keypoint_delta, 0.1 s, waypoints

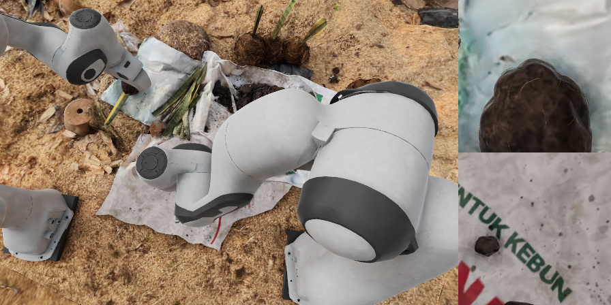R -153 822 134, 2 100 3, -69 -1 73, 36. L -337 808 467, -1 100 -1, 88 1 -48, 78. Camera 923, 0 96 26, 100 0 0

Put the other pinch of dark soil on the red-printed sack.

R495536504491499495498500489 L505520511504500502503501500
